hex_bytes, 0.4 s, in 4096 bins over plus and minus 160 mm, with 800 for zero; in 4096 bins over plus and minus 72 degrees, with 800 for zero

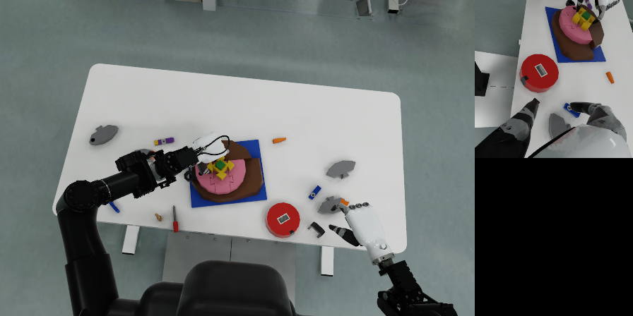R 279 1046 208, -62 72 32, 9 -34 94, 37, tips 15 123 189, 17 179 205, -4 127 155, -24 136 149, -45 144 144. L -56 1155 409, 17 98 -13, 62 -1 78, 63, tips 3 93 201, 2 186 214, 23 124 157, 41 135 149, 59 146 140. Camera 1223, 2 94 34, 100 -2 0

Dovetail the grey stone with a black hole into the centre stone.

80080080080080080091C8008008008008008008008008008008008008008008008118058088057FA7FB2C27D97CB7FA7CA8587E6800800800800800800800800800
